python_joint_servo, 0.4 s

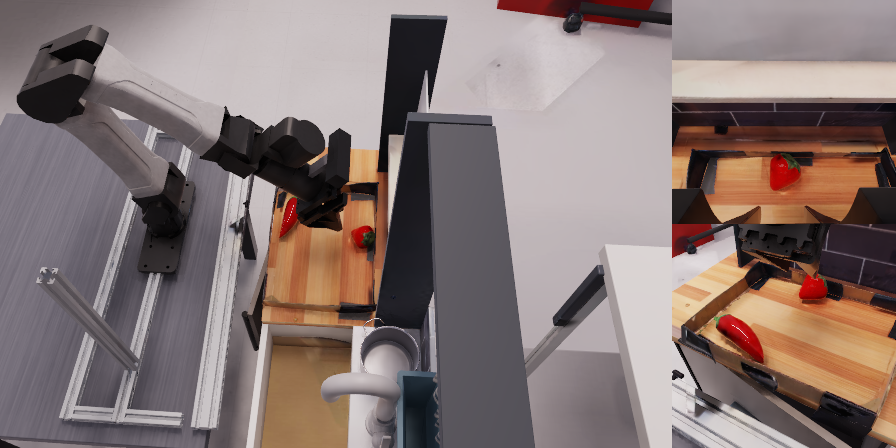R joints 0 71 31 -2 0 0, 316 0 76, 75 0 -66, 0 -100 1, 38. Camera 341 -543 934, -2 53 -85, 100 6 1
arm.servo_j([0.005, 1.236, 0.545, -0.026, 0.007, -0.004])
arm.gripper.move(0.038)

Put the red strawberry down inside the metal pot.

arm.servo_j([-0.004, 1.393, 0.561, 0.112, 0.000, -0.002])
arm.gripper.move(0.068)
